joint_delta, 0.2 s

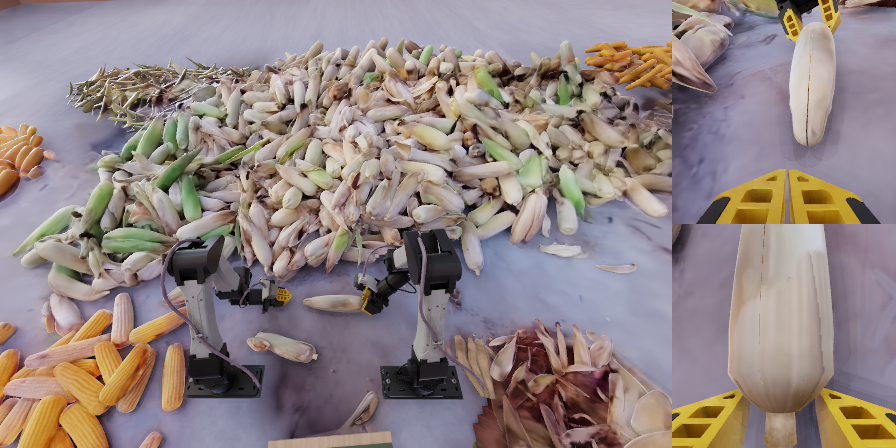R joints 5 122 53 -35 -41 -77, 246 -138 37, -24 64 -73, 93 -8 -37, 36. L joints 5 132 39 10 75 88, 272 134 46, 11 -96 -26, -99 -9 -8, 0. Camera -126 -64 943, 63 3 -77, 1 -100 -3

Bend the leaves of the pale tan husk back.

R500512497506476504464 L492531492518509461500
